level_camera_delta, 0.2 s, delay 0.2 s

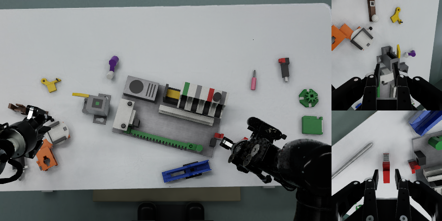R 217 1160 124, 8 98 16, -86 -1 50, 36. L -314 1041 185, 19 88 43, 18 -46 87, 27. Camera 1243, 0 98 21, 100 0 0

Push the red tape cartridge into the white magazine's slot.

R493518486507499495501 L500500500500500500501
